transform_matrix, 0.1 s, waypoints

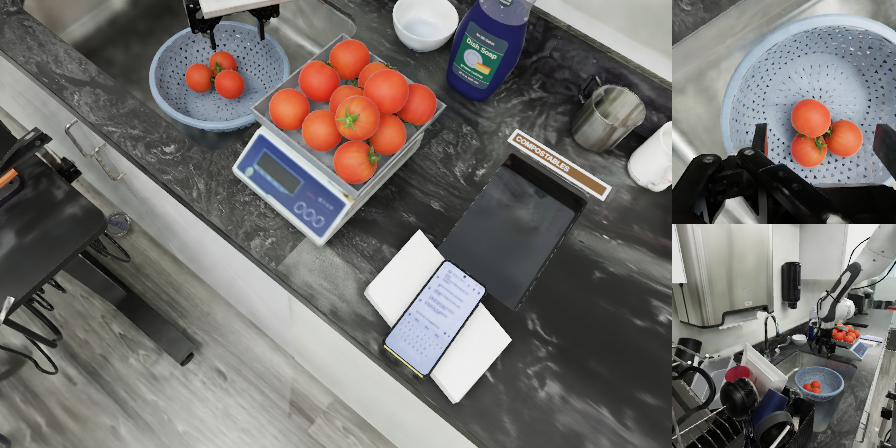R 531 -230 56, -1 3 -100, -86 51 2, 78. Camera 135 -717 672, 35 22 -91, 63 -78 6
matrix: -0.507 -0.862 -0.009 0.531 -0.862 0.506 0.030 -0.230 -0.021 0.023 -1.000 0.056; gripper: 0.078

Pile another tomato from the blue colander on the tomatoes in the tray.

matrix: -0.346 -0.938 0.003 0.537 -0.938 0.346 0.004 -0.192 -0.005 -0.001 -1.000 0.015
